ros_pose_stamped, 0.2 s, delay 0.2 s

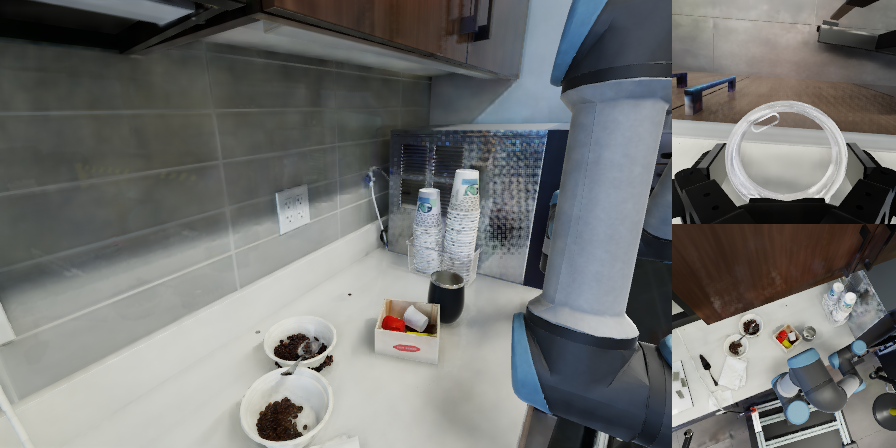R 221 -380 15, 0 0 -100, -18 98 0, 80. Camera 106 484 498, 67 -67 -32, -72 -69 -4
pose: {position: {x: 0.2212, y: -0.3797, z: 0.0155}, orientation: {x: -0.088, y: 0.996, z: -0.001, w: 0.000}}
gripper: {position: 0.0801}

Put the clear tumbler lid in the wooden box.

pose: {position: {x: 0.2424, y: -0.3577, z: 0.0436}, orientation: {x: -0.127, y: 0.992, z: -0.002, w: -0.007}}
gripper: {position: 0.0390}
